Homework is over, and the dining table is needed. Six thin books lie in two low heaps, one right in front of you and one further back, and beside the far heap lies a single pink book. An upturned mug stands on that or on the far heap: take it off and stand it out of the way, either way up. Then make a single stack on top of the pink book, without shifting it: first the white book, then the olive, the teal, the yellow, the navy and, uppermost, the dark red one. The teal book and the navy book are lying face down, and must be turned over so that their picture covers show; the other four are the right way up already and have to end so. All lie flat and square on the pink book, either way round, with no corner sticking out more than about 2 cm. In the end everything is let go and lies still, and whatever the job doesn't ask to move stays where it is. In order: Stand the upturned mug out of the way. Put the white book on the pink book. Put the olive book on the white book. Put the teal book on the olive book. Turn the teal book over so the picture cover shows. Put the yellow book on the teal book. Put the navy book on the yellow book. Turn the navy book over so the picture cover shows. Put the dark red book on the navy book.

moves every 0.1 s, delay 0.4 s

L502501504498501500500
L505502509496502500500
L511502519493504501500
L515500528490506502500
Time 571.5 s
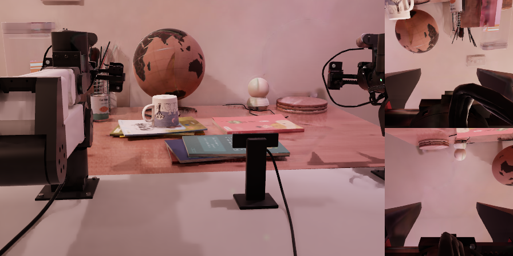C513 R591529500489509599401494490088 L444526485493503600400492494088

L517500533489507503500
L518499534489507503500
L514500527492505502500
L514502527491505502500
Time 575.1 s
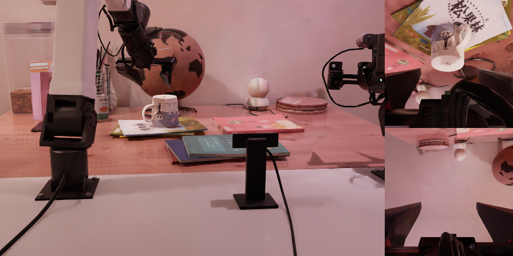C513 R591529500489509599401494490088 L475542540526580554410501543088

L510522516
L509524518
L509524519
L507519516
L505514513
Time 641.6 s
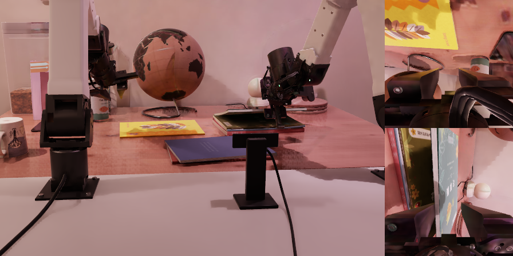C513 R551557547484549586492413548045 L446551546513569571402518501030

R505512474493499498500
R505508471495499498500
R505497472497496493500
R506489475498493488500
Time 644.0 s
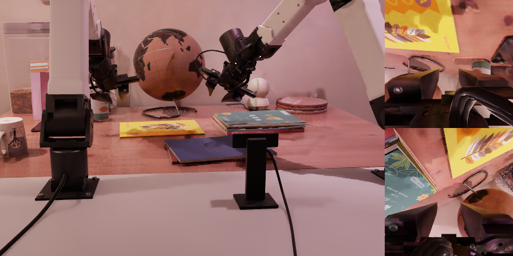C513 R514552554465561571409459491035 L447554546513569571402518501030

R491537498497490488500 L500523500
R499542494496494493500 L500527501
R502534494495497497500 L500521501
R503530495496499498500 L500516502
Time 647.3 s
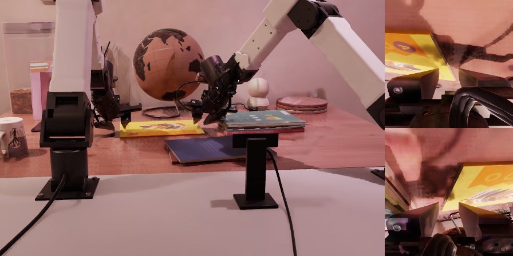C513 R504572558464568564407482467031 L448574547513568573402518501030

R501505497 L500504497
R501506497 L500504497
R501506497 L499504497
R501505497 L500503498
R501505497 L500503498
R501504497496500499500 L499503498
R500502497493500498500 L500503498
R500499497490501497500 L500503498
R500495498489501496500 L500503498
R500495501493501497500 L500502498
R500498502497501498500 L500503498
R499500504 L500503498
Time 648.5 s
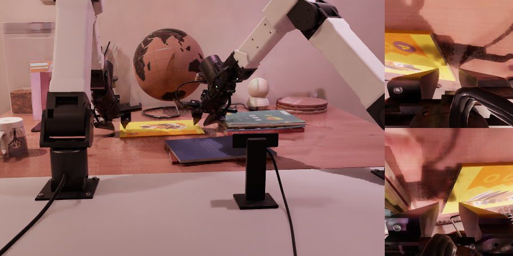C513 R504574557466574558407482469031 L448574547513568572402518501030

R498502504 L499503498
R499502503 L500503498
R500501502 L500502498
R500501502 L500502498
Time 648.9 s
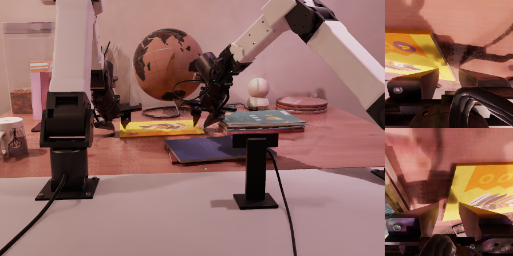C513 R504574556469579552406482471031 L448574547513568572402518501030

R500501501 L500503498
R500501501 L499503498
R500501501 L500503498
R500501501 L500503498
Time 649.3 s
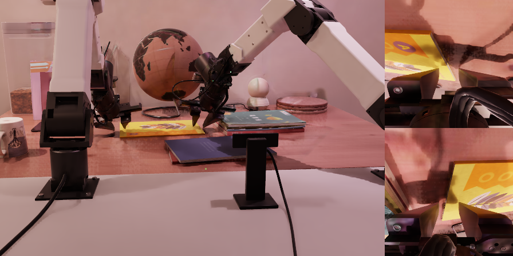C513 R503574557469579553406482472031 L448574547513568572402518501030

R500501501 L500502498
L500502498
R497501501 L503502499
R494501500 L507501499
R487498497500498502500 L516499500499502498500
R482495494500496504500 L523498499499505496500
R473492489499492508500 L530496498500510492500
R465488485499488511500 L534494498501513490500
R466485486499488512500 L532491499502513490500
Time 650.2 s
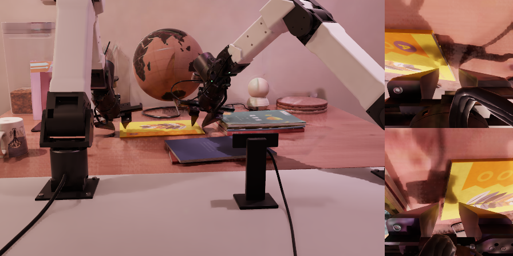C513 R502574557469578554406482472031 L449574548512568572401517500030

R465483485499488512500 L533489499502514490500
R465469486500487513500 L533475499503514489500
R465455487501487513500 L533461500504514489500
R465442489502488513500 L533448503506514489500
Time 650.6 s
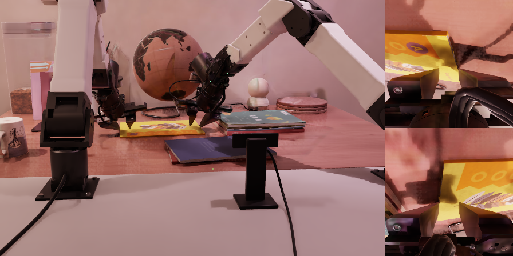C513 R501574556467578553406480471031 L452574547515568571402519502030

R465432494504489514500 L532439509509514490500
R465435495505489514500 L533443510510514490500
R465443493504489514500 L534452507509514490500
R465457490503489513500 L534466505507514490500
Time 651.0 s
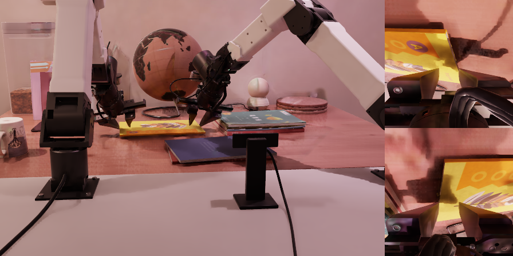C513 R501570555466580550407479470031 L452569545517571568402520503030

R465465490503489513500 L534474505507514490500
R465469490504489513500 L534477505507514490500
R465469491504489513500 L534477505508514490500
R465469491504489513500 L534477505508514490500
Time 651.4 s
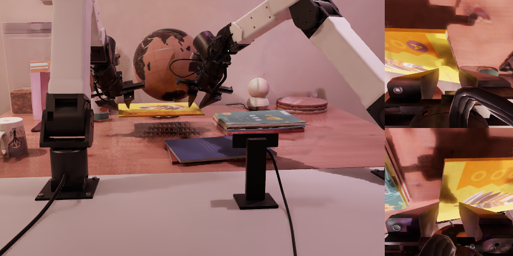C513 R500559556464578551407478469032 L451558547517569570402520503030

R465469491504489513500 L534477506508514490500
R465469491504489513500 L534477506508514490500
R465469491504489513500 L534477506508514490500
R472468495504490513500 L541475507509514490500
R479468498504490513500 L547472508509515489500
R489467500505489514500 L558472510509513489500
R495466501506488515500 L565474511509512490500
R499466501507487514500 L569476510509510491500
